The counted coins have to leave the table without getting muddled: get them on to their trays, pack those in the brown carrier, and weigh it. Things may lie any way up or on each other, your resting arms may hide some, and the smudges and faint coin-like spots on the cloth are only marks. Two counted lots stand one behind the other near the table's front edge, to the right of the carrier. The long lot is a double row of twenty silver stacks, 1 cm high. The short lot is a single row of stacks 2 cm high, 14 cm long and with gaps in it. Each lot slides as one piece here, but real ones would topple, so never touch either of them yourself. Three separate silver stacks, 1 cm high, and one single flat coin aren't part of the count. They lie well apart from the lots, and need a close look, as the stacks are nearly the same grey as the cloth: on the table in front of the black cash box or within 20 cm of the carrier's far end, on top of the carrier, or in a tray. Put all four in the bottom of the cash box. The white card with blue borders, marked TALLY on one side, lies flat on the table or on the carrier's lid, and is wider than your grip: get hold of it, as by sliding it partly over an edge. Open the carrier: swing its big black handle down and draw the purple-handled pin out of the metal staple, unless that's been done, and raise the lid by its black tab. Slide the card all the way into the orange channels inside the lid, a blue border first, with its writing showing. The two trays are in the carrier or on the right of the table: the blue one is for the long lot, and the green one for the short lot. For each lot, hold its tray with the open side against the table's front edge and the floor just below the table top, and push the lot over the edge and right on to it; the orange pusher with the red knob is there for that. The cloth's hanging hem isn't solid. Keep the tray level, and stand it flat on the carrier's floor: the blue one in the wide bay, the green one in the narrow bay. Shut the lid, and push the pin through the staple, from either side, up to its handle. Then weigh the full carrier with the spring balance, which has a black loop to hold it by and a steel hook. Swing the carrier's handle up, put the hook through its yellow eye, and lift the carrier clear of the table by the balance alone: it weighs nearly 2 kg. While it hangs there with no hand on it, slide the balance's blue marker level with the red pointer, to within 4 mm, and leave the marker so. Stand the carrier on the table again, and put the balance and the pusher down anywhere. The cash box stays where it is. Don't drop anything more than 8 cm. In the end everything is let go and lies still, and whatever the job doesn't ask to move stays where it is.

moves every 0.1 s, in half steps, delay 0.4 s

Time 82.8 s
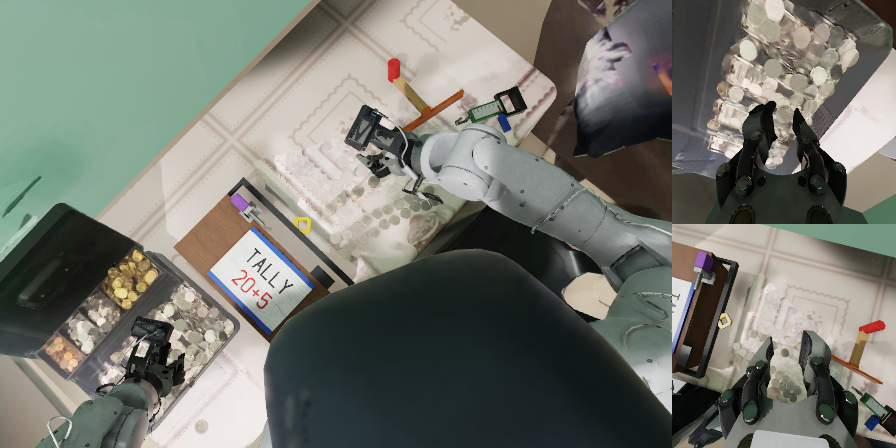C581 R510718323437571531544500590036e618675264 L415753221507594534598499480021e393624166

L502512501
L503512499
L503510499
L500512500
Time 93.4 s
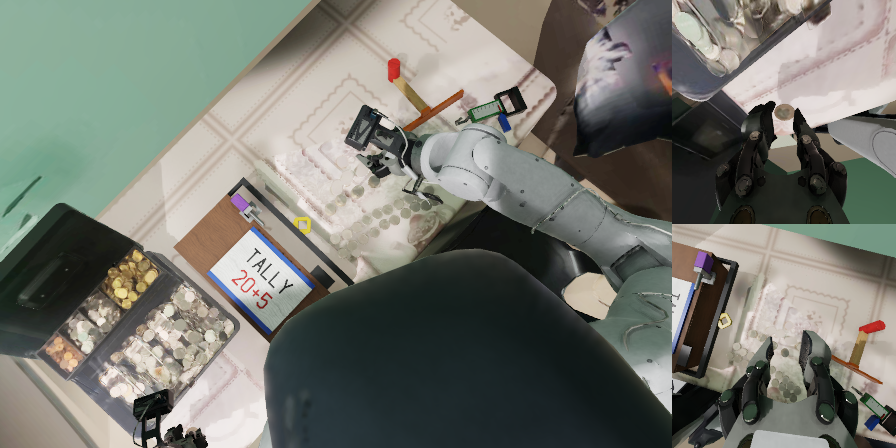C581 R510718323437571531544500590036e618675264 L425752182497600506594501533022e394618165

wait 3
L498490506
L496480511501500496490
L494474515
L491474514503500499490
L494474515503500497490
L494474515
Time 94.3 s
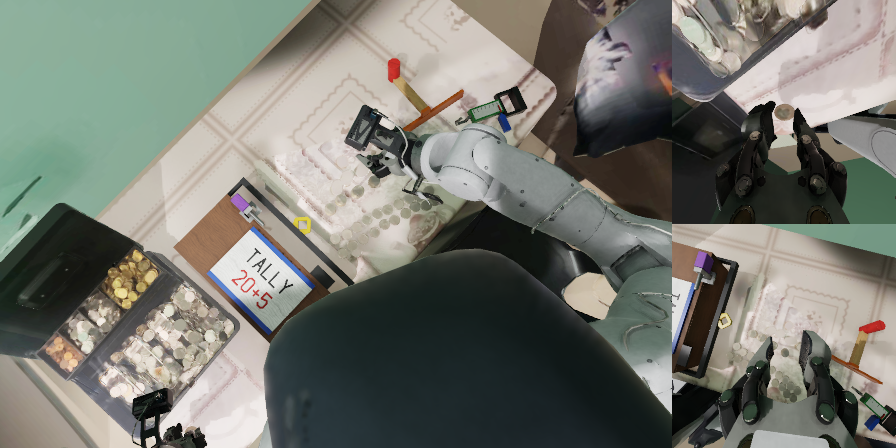C581 R510718323437571531544500590036e618675264 L425751183498600506595500533022e394617165

L494474515501500496490
L498484510
L491488512
L493486519503500499490
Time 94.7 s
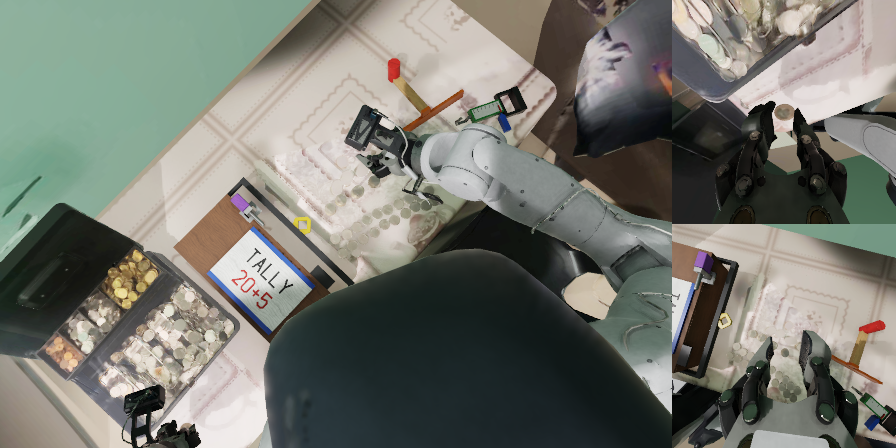C581 R510718323437571531544500590036e618675264 L424746186500600508595498532022e395610165

L490484526
L491484524
L491482524503500499490
L491482524505500498490
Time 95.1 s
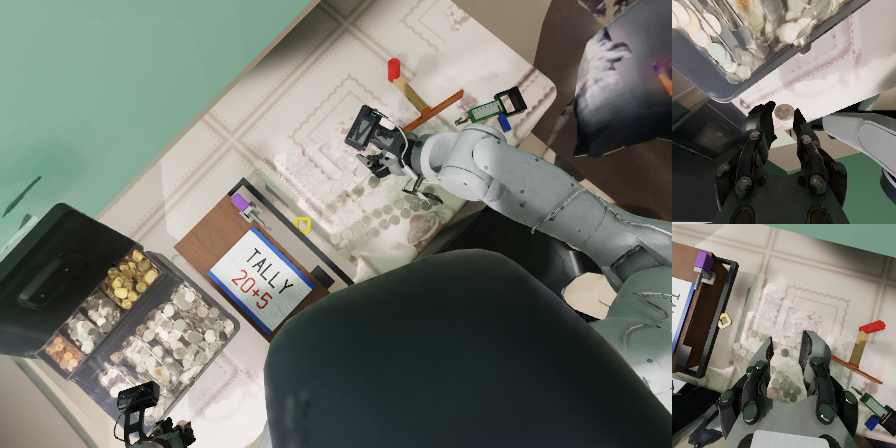C581 R510718323437571531544500590036e618675264 L423742188501600509595496532022e396606164

L490484522
L491494524
L492500529502500501490
L489504530
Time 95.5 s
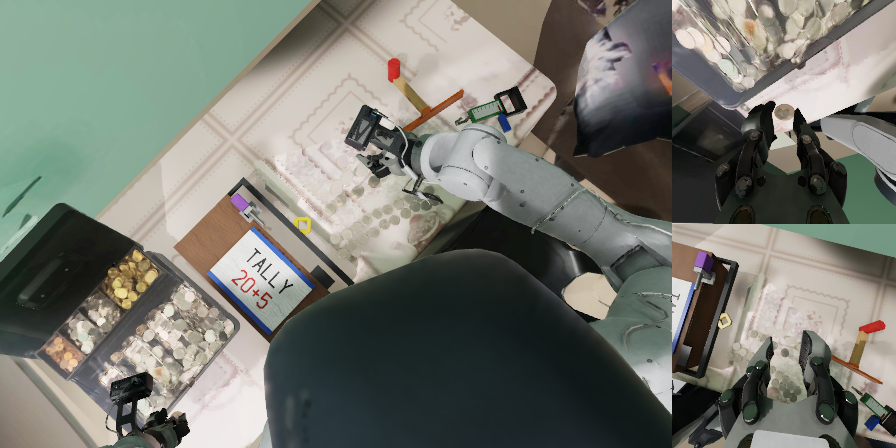C581 R510718323437571531544500590036e618675264 L421739193502599510595495532022e397603164

L489506530504498501490
L489506530
L490506528504500501490
L489504530
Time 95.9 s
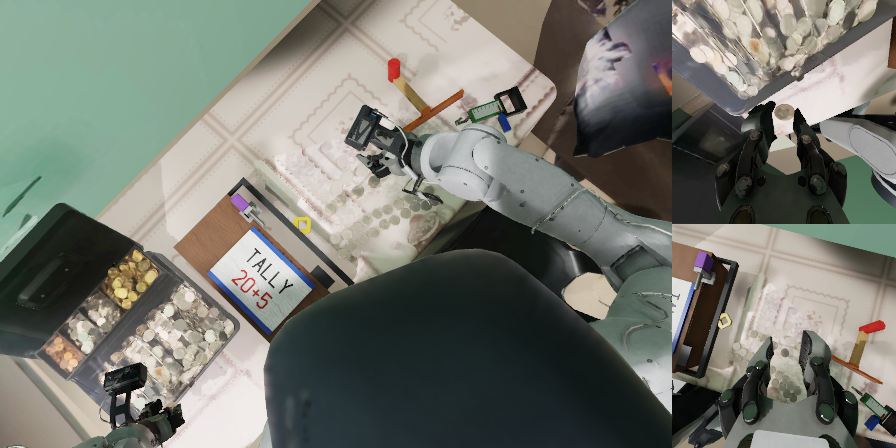C581 R510718323437571531544500590036e618675264 L419738198502599511595494531022e398603163

L493504519
L492504521501500503490
L492506523501498503490
L492508529504500501490
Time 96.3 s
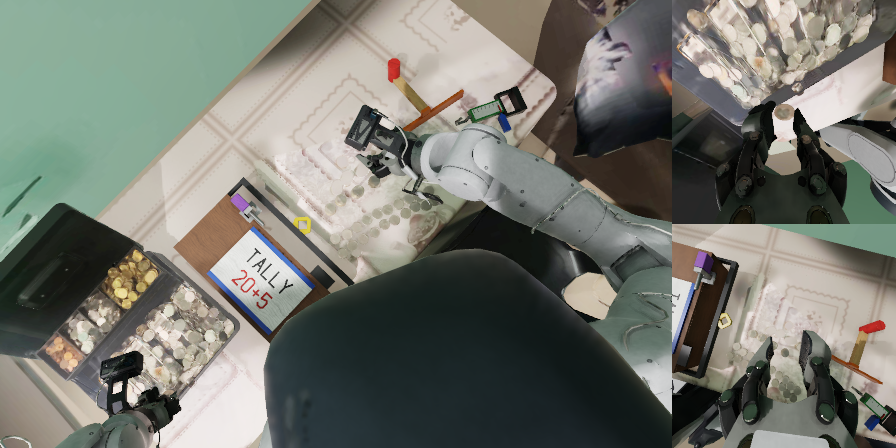C581 R510718323437571531544500590036e618675264 L417738203501599513595495532022e397605163

L490508528
L490508528503500503490
L488508532
L492508529
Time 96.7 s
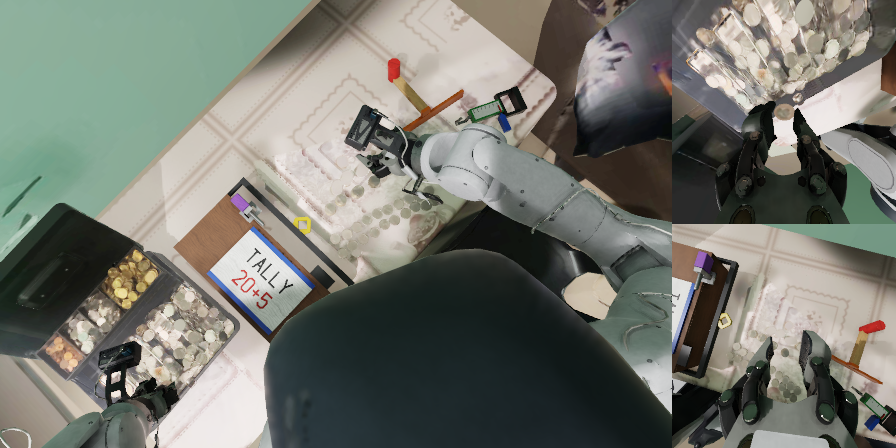C581 R510718323437571531544500590036e618675264 L415739208499599514595496532022e396608164

L492504521
L493506519504498501490
L492508523
L490508528503500503490
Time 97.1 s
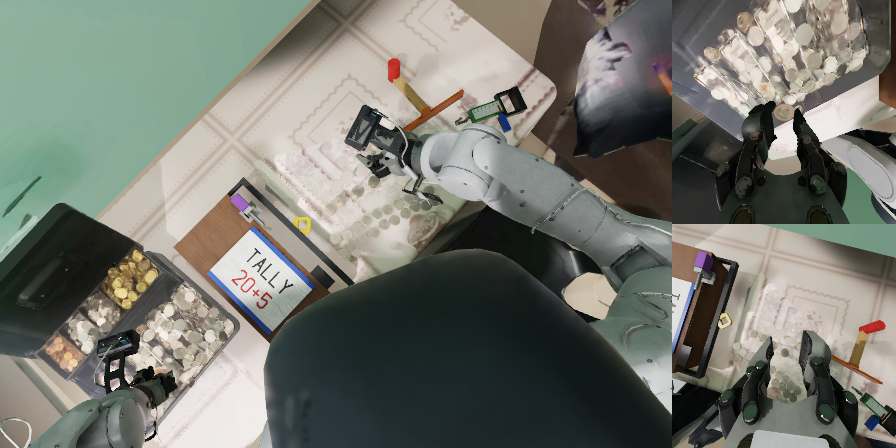C581 R510718323437571531544500590036e618675264 L413741213498599516595497532022e395612164

L489508530
L492510529
L489510530504500501490
L489508530
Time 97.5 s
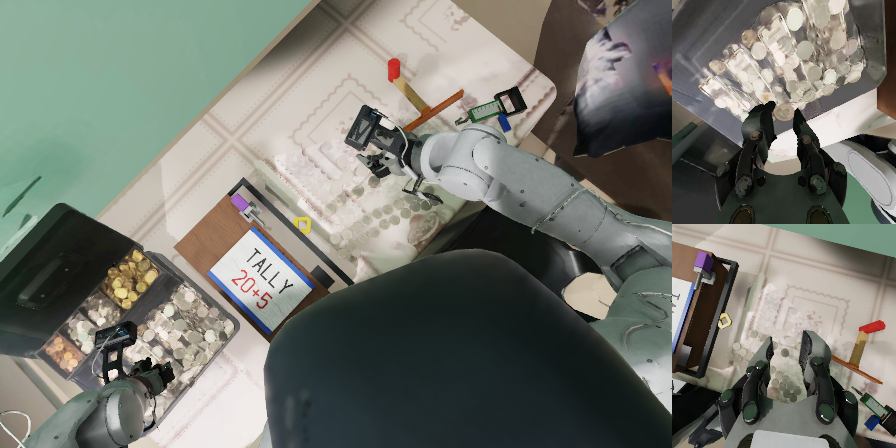C581 R510718323437571531544500590036e618675264 L411742217497598517595498532022e394615164

L493506519
L497512514501498503490
L498522512
L499526515
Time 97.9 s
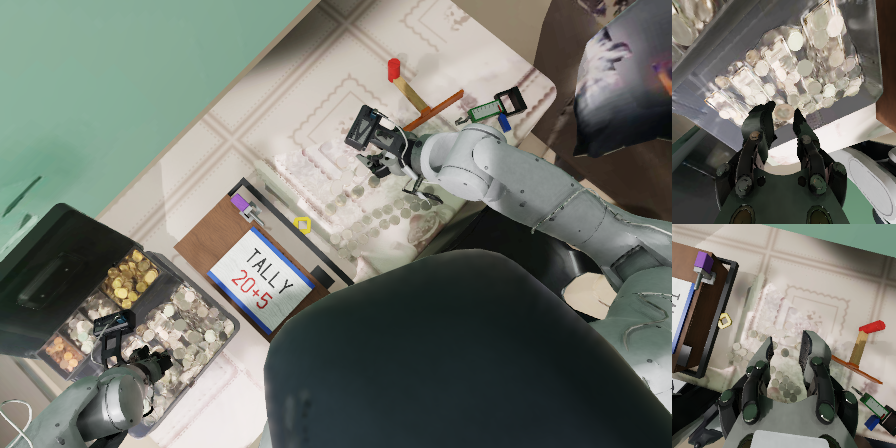C581 R510718323437571531544500590036e618675264 L409743222496598518595498532022e393619165

L496524511
L497520509502500501490
L497518508
L498518506
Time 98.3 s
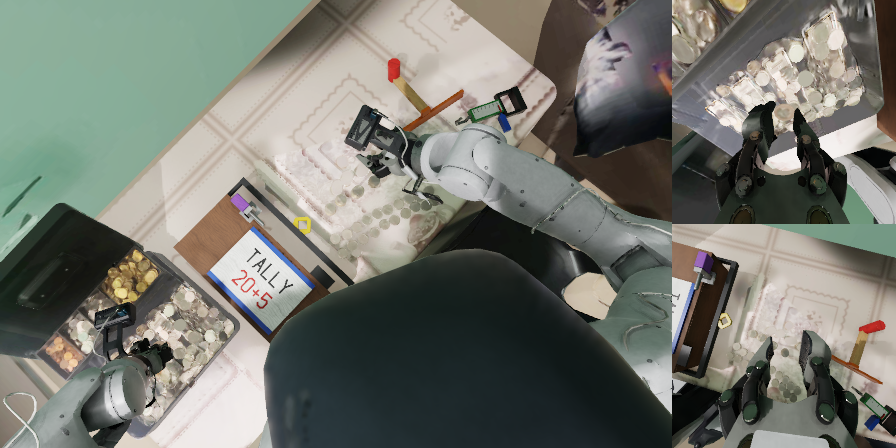C581 R510718323437571531544500590036e618675264 L408746226494598519595499533022e393623166

L501518503
L503516499
L503516497
L501516496
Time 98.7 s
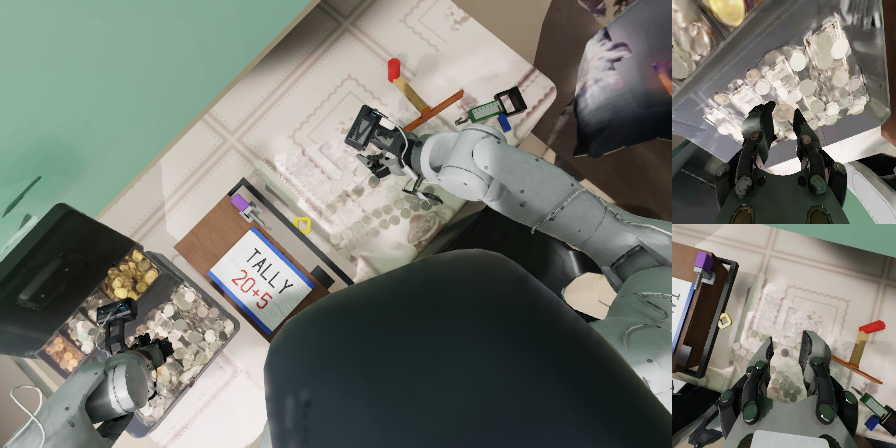C581 R510718323437571531544500590036e618675264 L407750228493598520595500532022e392627168

L503514497
L503514497
L503512497
L501512496
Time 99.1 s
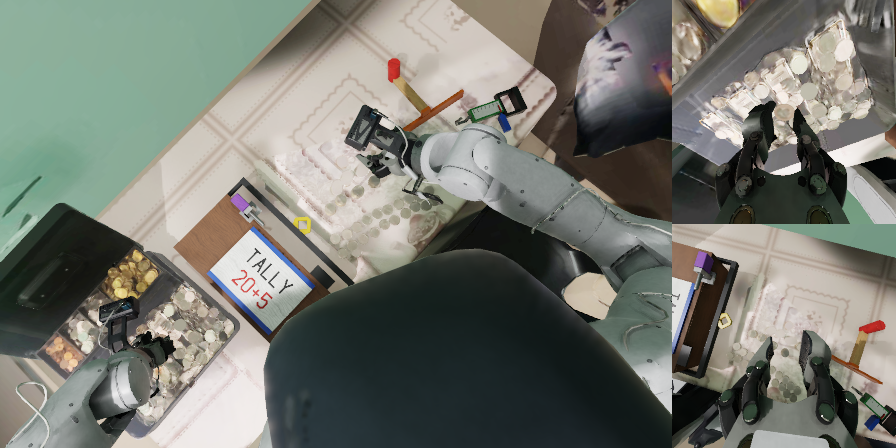C581 R510718323437571531544500590036e618675264 L407752228493598520595500533022e392629168

L501514498
L503514499
L503514497
L503512497
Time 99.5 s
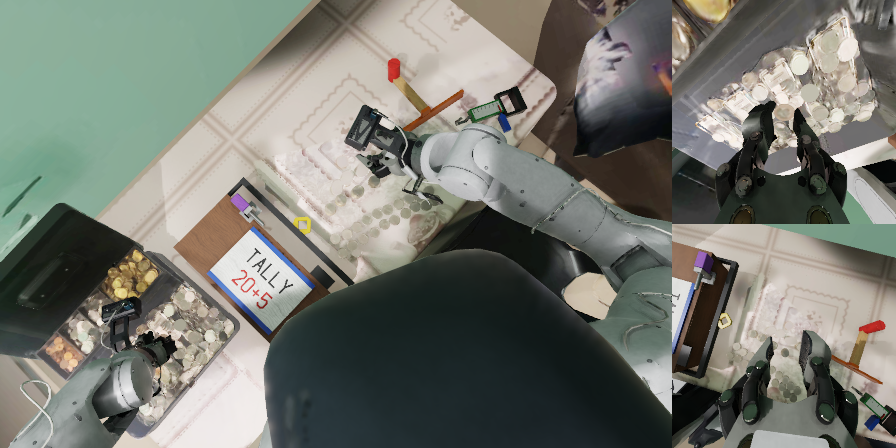C581 R510718323437571531544500590036e618675264 L407754228493598520595500533022e392631169

L503512497
L503512499
L503510497500500500521
L503506497500500500521
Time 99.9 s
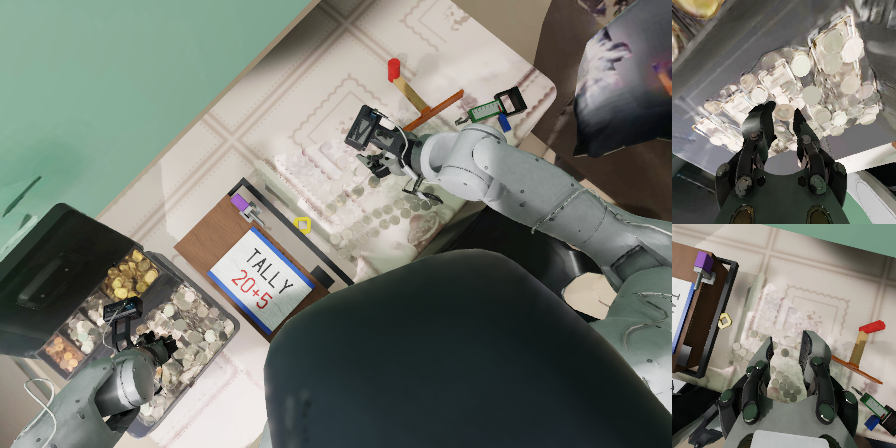C581 R510718323437571531544500590036e618675264 L407756228493598520595500533022e392633169

L503504497500500500518
L503504497
L503504497
L503502497
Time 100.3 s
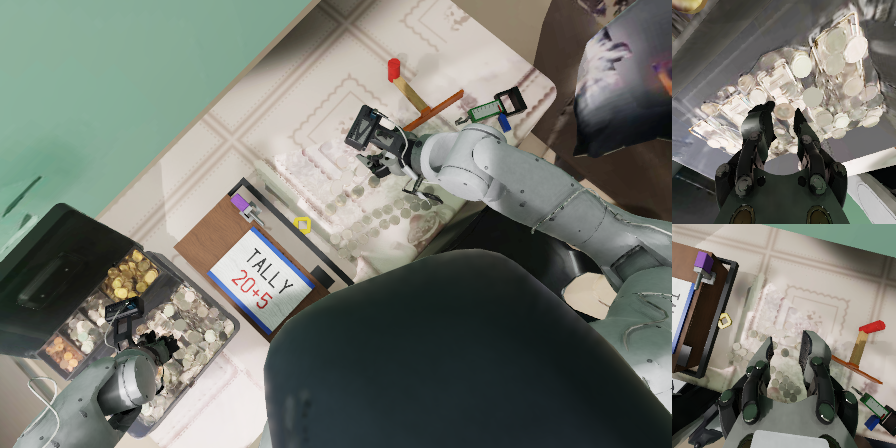C581 R510718323437571531544500590036e618675264 L407758228493598520595500533031e392634169

L503502497
L503502497
L503502497
L503502499
L503502499
L503502499
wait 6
R491502497 L498494499
R479504492498502499500 L498486499
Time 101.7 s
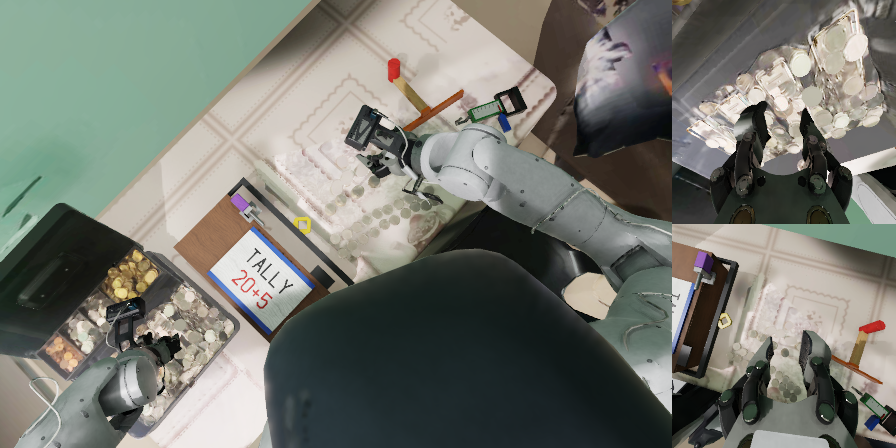C581 R510718323437571531544500590036e618676264 L407758228493598520595500533042e392634169

R471506487497504497500 L498480499
R468504488 L499478502
R466502488498502499500 L499478504
R470502489496504499500 L499480504
R468502488497504497500 L497480503
R474502490 L497482503
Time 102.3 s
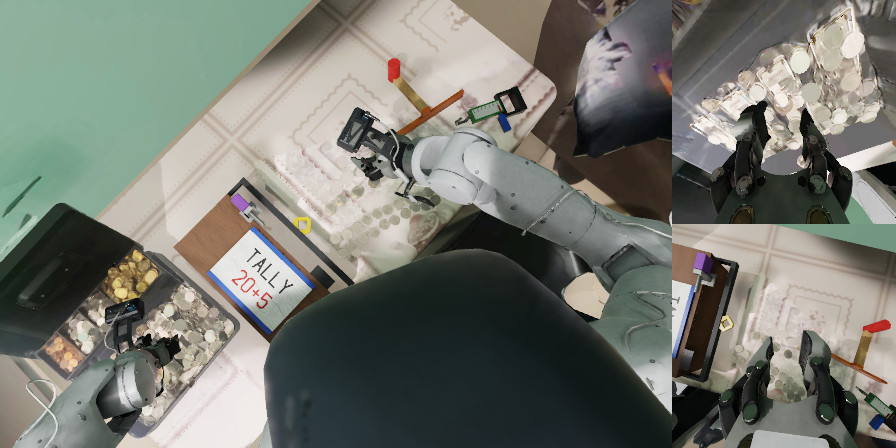C581 R507719322439572532546500589036e615678265 L408756227493598520595500532042e392632169

R472502490498502499500 L497480503
R474504490 L499480502
R468504488499502497500 L497478503
R470504489497504497500 L497478503
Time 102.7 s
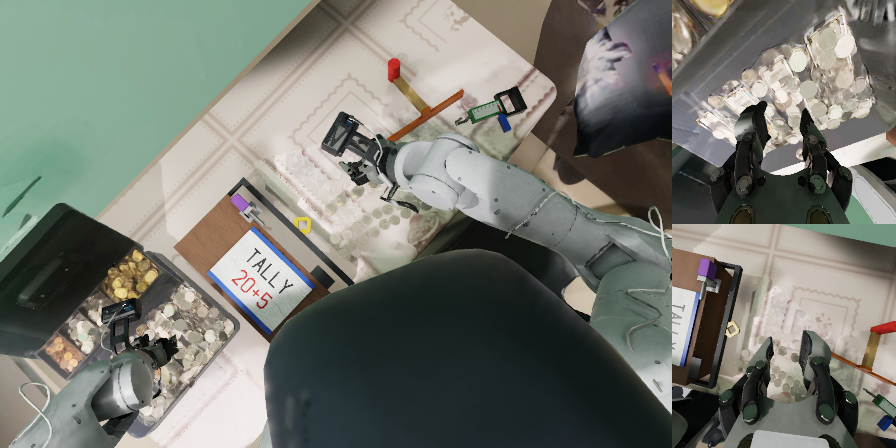C581 R502720320441574532548500588036e610680266 L408752227493598520595500532042e392629168

R468502488 L499478504
R467502490499504497500 L499480502
R468504488 L499480504
R473502488498502499500 L497482503
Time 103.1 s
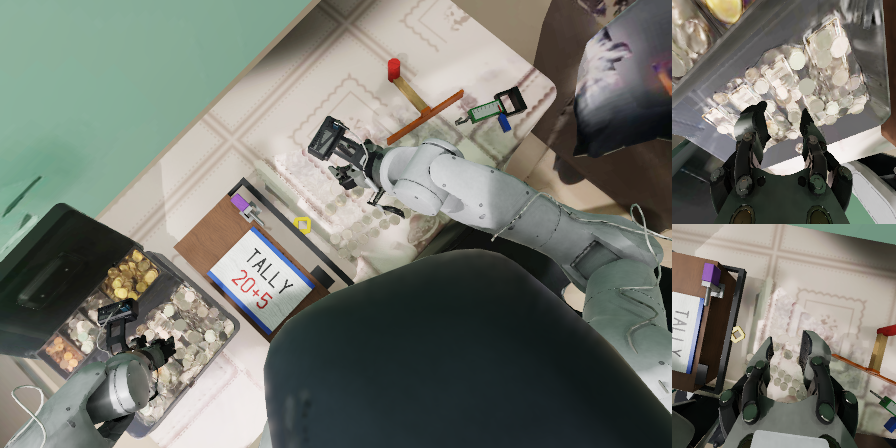C581 R497721318443576532550501587036e605683267 L407749227493598520595500532042e392626167

R476504491496502499500 L499488504
R473504492497504497500 L499494502
R468502488 L499496502
R467502486499502497500
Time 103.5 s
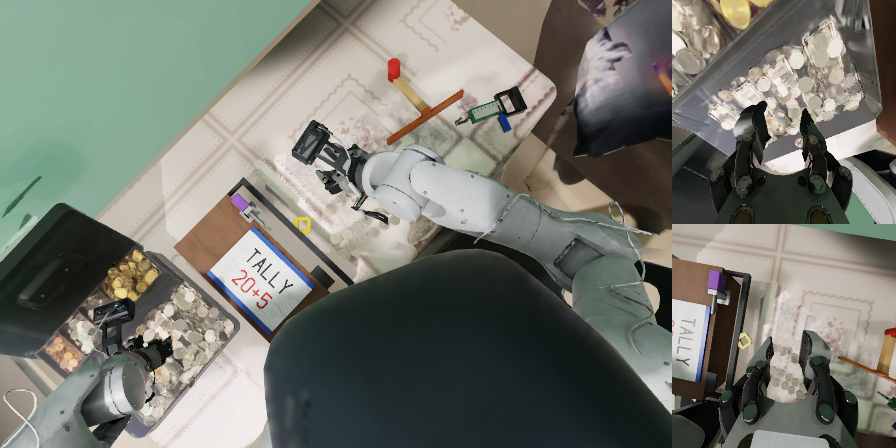C581 R491722316445577533552501585036e599685269 L407745227493598520595500532042e392624167

R468504488497504497500e462512499
R468502488e462510499
R468502488498502499500
R476504489499502497500
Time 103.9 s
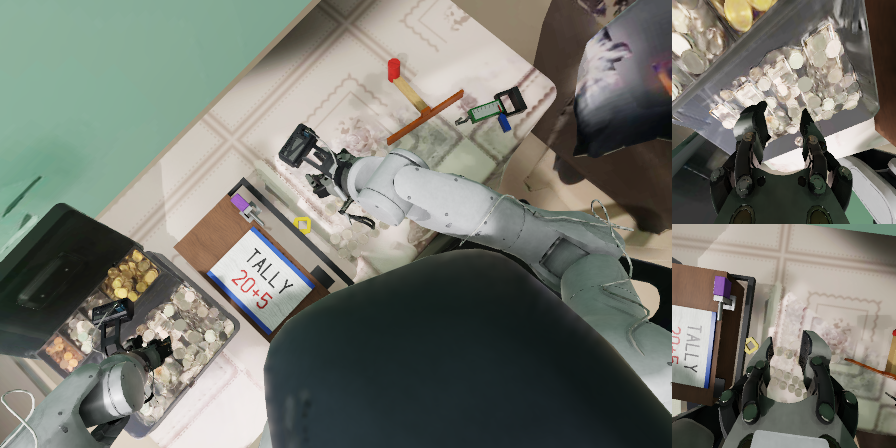C581 R486723314447578533554501584036e593686269 L407745227493598520595500532042e393623166

R474502490499504497500
R472504490497504497500
R468504488
R468502488498502499500
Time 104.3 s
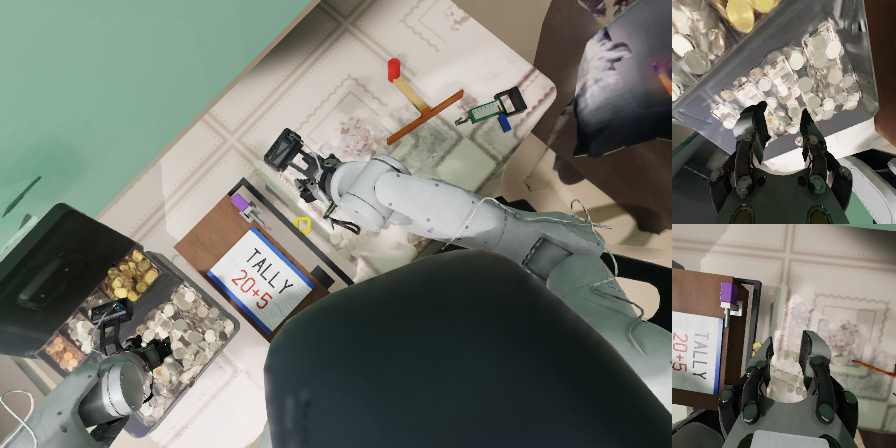C581 R481724312450580533556502583036e587688270 L407744228493598520595500533042e393622166

R470502489499504497500
R468502488497504497500
R468502488
R474502490499502497500e476490513
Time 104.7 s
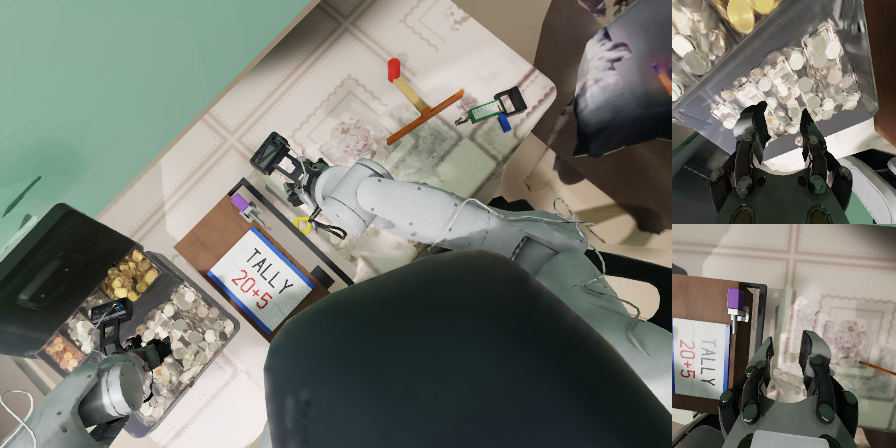C581 R476725310452581533558502581036e581688270 L407744228493598520595500533042e393622166

R476504489499504497500e476488514
R473502492
R470502489499502497500
R468502488497504497500
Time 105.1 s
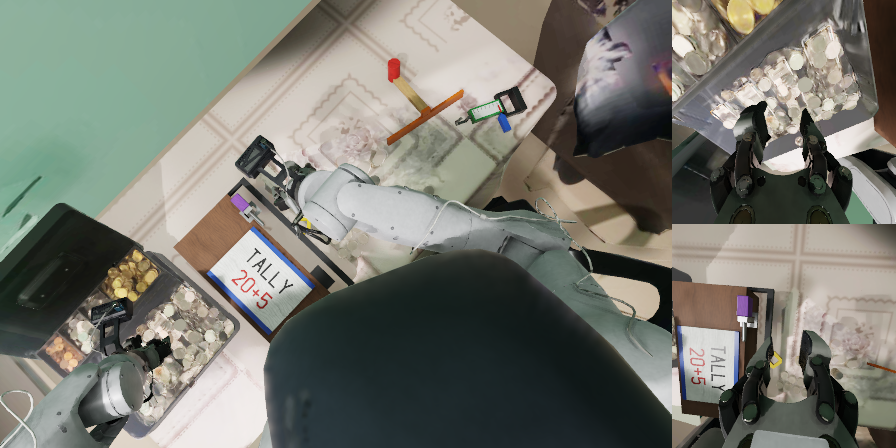C581 R471726308454583532560502580036e574688271 L407744228493598520595500533042e393622166

R466502488
R468502488499502497500
R472504490497504497500e468486507
R474502490e473486509
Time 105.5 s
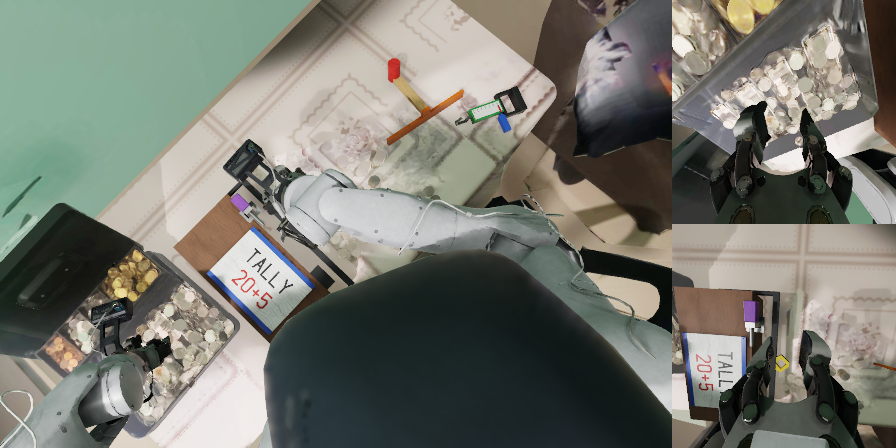C581 R466727306457584533563502578036e569686272 L407744228493598520595500533042e393622166

R477500494501502498500
R479500492
R480500491499502497500
R481502493
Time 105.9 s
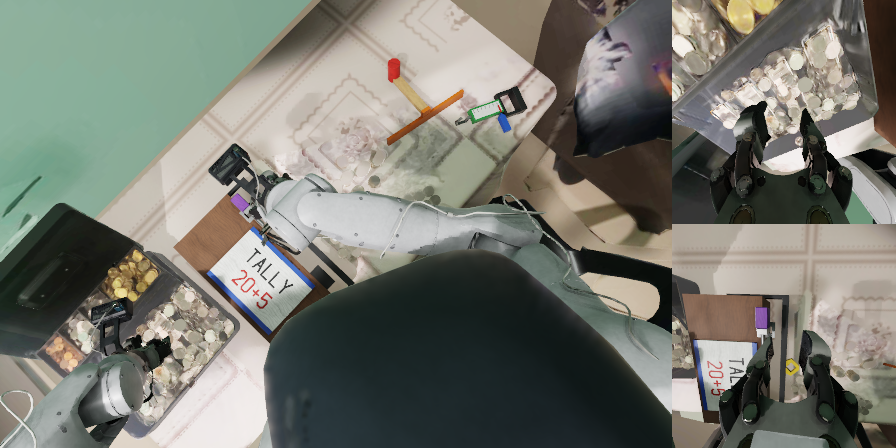C581 R460728304459585532564502576036e563685272 L407744228493598520595500533042e393622166

R481502493498502499500
R485502494
R485500494
R486500497501502498500
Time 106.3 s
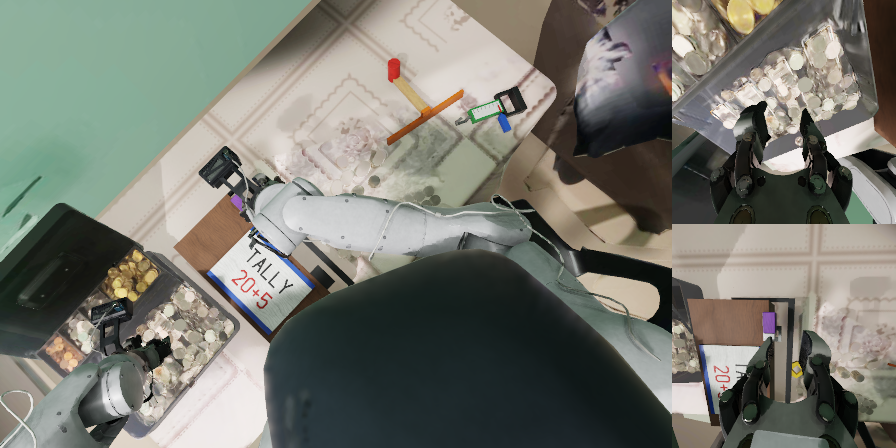C581 R457728303461586532566502575036e559684273 L407744228493598520595500533042e393622166

R488500498
R489498496
R489500496498502499500
R489500496
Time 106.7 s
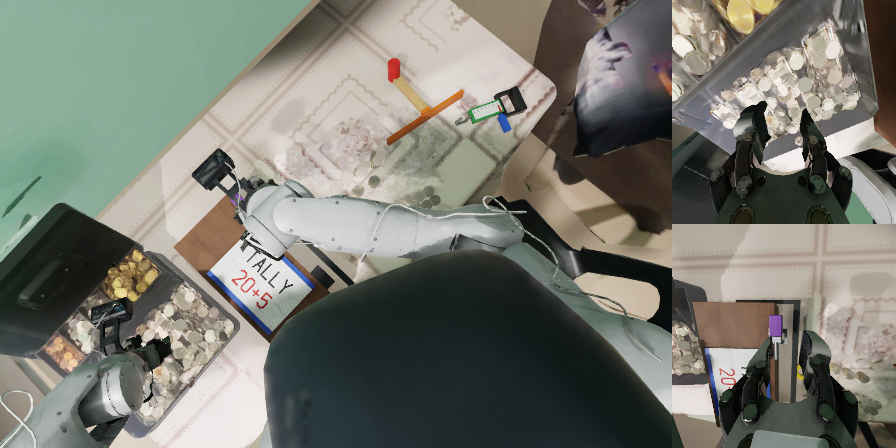C581 R454729302462587532566502575036e555683272 L407744228493598520595500533042e393622166

R489500496
R491500497
R491500497501502498500
R489500496e486490503
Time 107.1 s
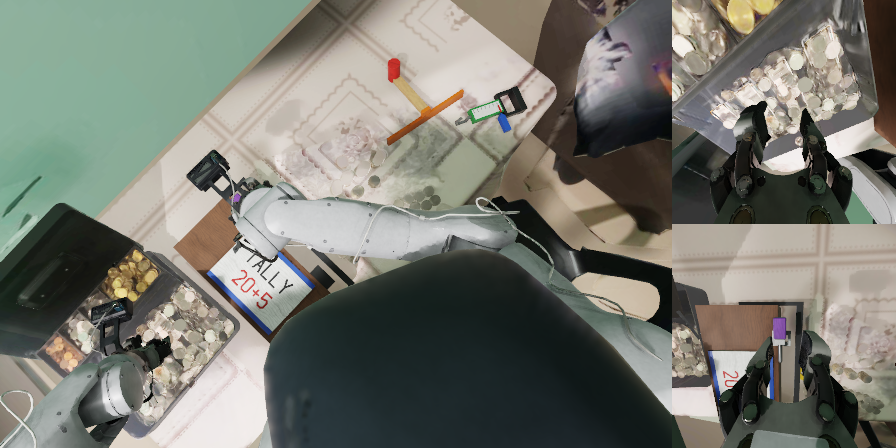C581 R452729301463587532567502574036e553683271 L407744228493598520595500533042e393622166

R487498495
R488498498498500499500
R494500498
R496498499
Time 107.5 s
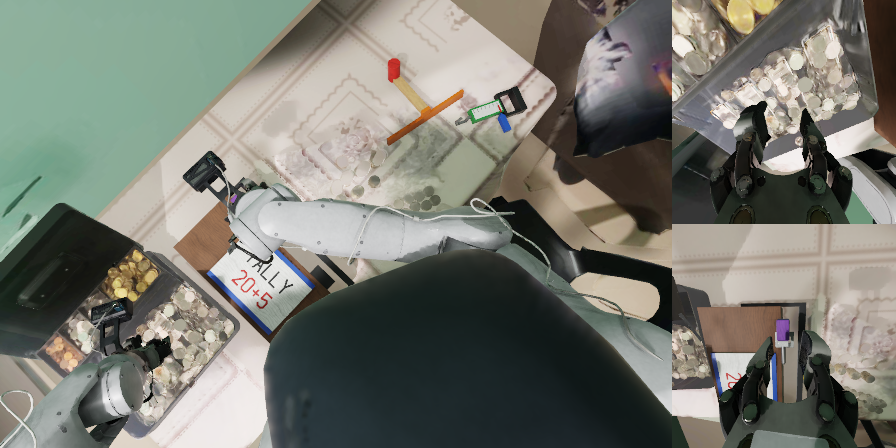C581 R450729300464588532568502573036e551682271 L407744228493598520595500533042e393622166

hold
hold
R497518501
R497532501
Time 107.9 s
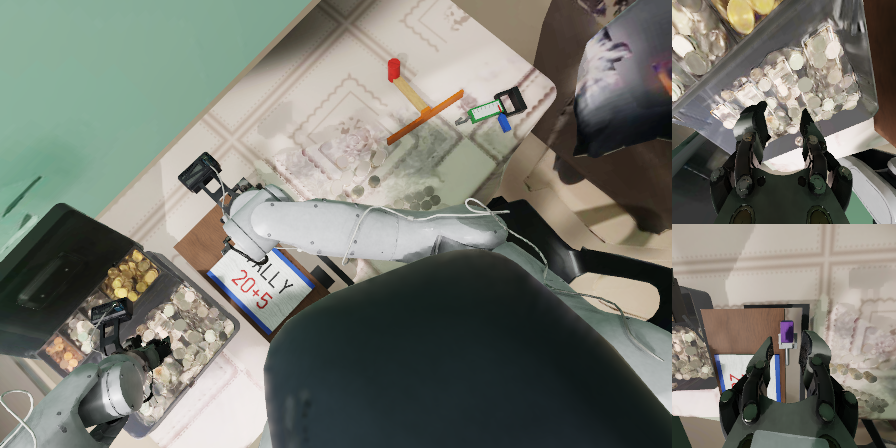C581 R449729300464588531568502573036e549681271 L407744228493598520595500533042e393622166

R501538498
R499530497499500497500
R499524497
R499518497
R499518496
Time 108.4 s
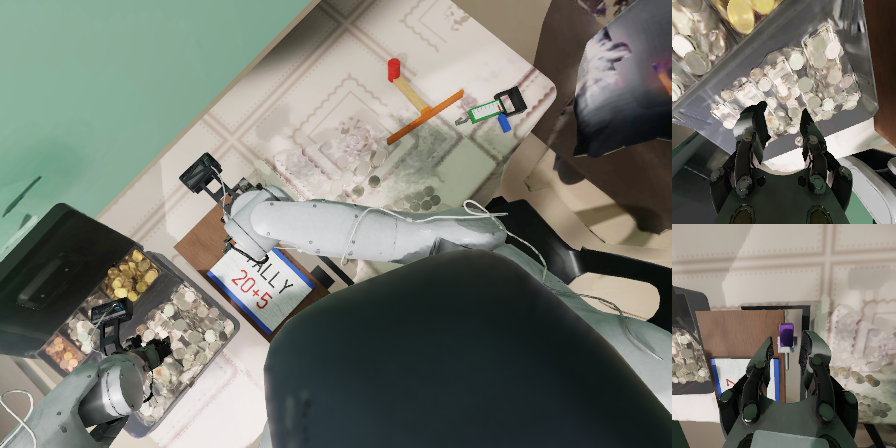C581 R449733300464588532568501573036e549682270 L407744228493598520595500533042e393622166

R499518496
R499518496
R499516496
R499512496
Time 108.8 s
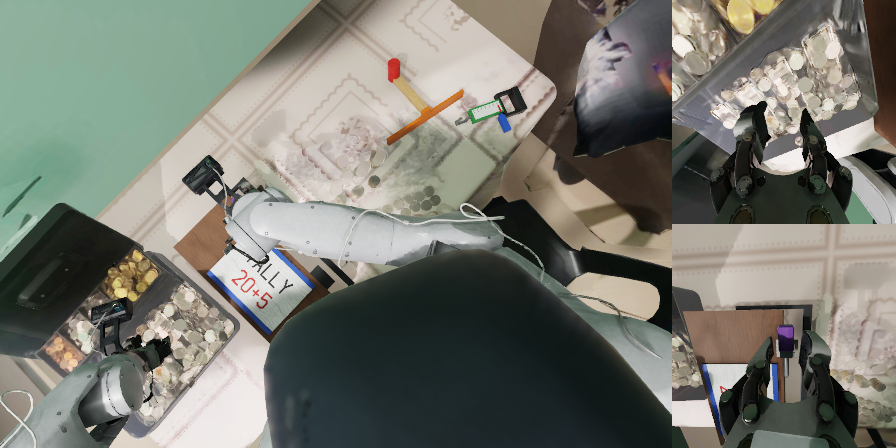C581 R449737301465588532568501573036e548683269 L407744228493598520595500533042e393622166

R499506496500498500464
R499502497500498500464
R499502497500500500477
R499502497500500500478
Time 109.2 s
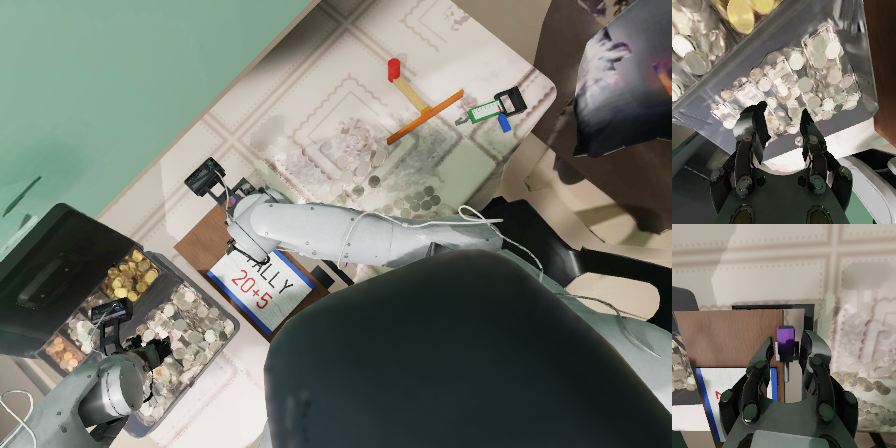C581 R449740301465588532568501573036e548683268 L407744228493598520595500533042e393622166

R501502498500500500478
R501502498500500500478
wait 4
R482502515
R465502532
R456500539
R455498541
R474496552
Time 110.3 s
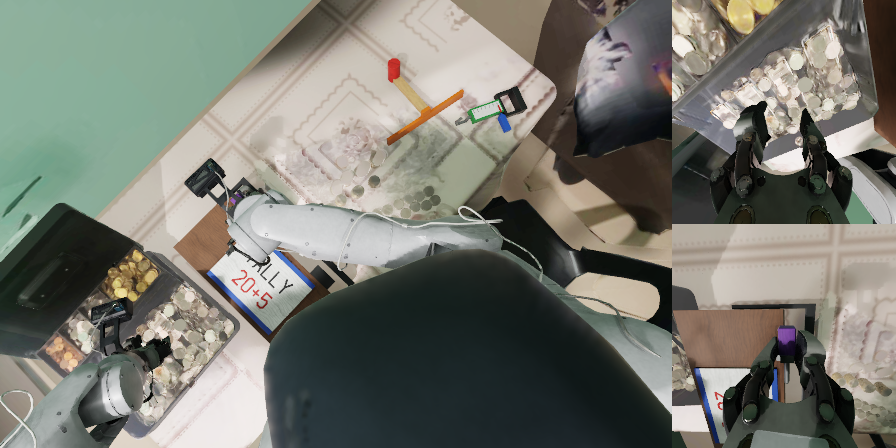C581 R448740301465588532568501573023e547683267 L407744228493598520595500533042e393622166

R493494566501500503490
R520496573505502504490
R537498569507502505490
R548500567505502504490
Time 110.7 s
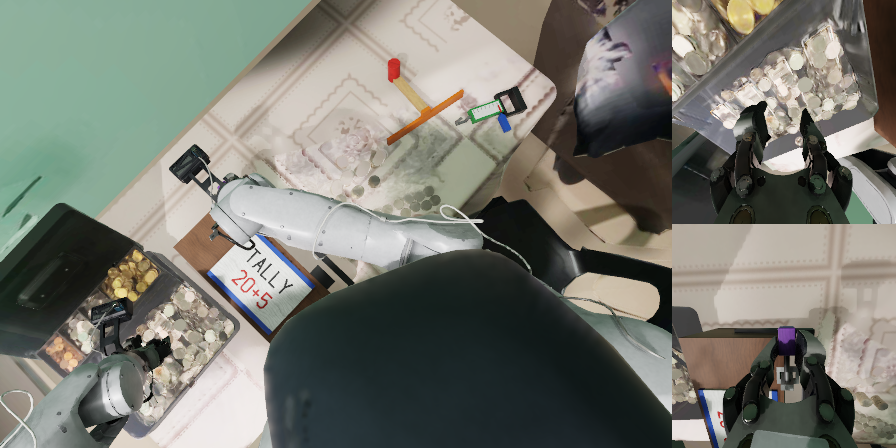C581 R440741308465588531568501574023e539678267 L407744228493598520595500533042e393622166

R532500541
R537508533503502503490
R546514532506500507490
R567526539506502507490
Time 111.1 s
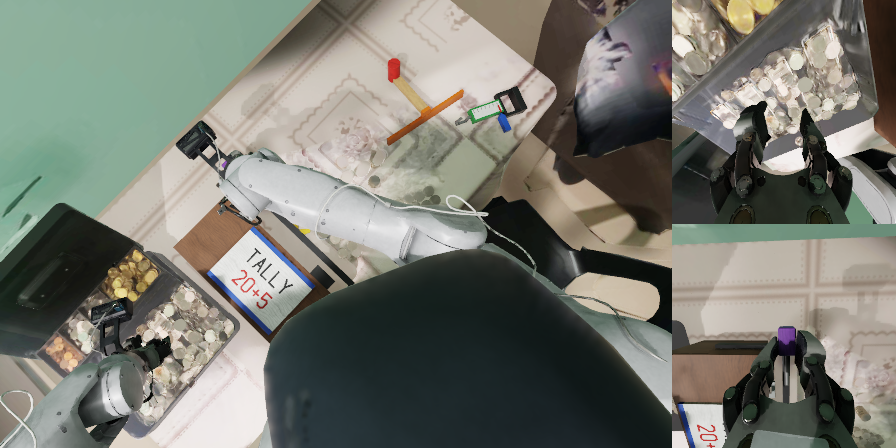C581 R444741321463586534567500574023e540676270 L407744228493598520595500533042e393622166

R571534528505502504490
R569538515505500504490
R566538507
R547526505502502501490
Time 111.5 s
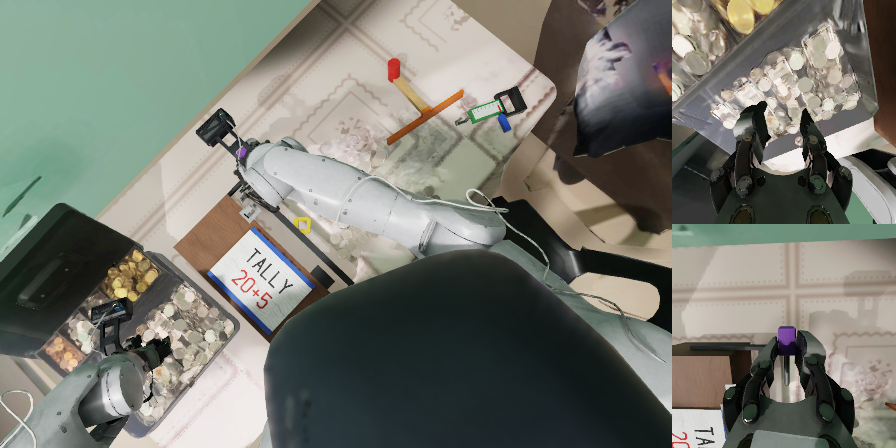C581 R452743328460584537568500573023e548679273 L407744228493598520595500533042e393622166

R530524505
R519528505503500503490
R522532504
R522528504
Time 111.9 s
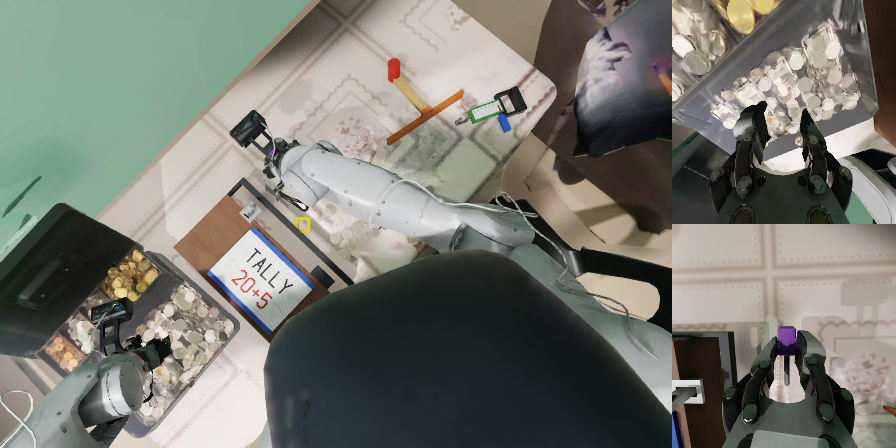C581 R464750330458582539568500573023e560685272 L407744228493598520595500533042e393622166

R511520504
R505518504
R501516503
R497512501
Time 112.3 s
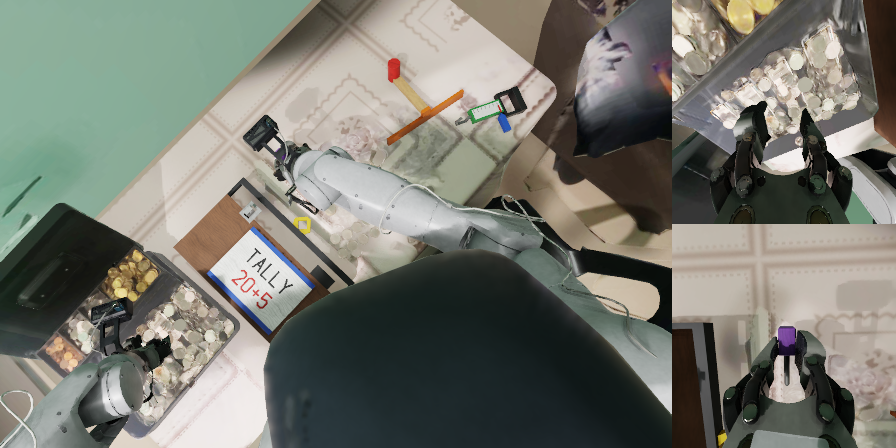C581 R468755330457581540568500573023e564687270 L407744228493598520595500533042e393622166

R497512501
R498512499
R498510499
R498504499500500500518
